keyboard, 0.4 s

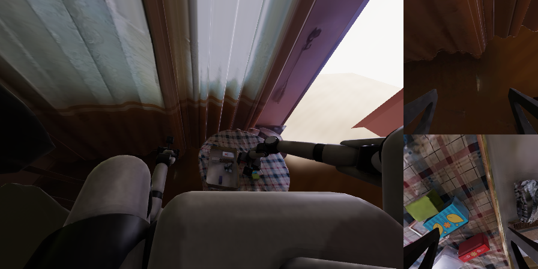R 279 645 351, -1 100 0, -90 0 44, 82. L -221 644 464, -14 69 71, 97 22 -3, 89. Base. Camera 722, 0 72 70, 100 0 0

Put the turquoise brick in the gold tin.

R> d20 f1 s6 q16
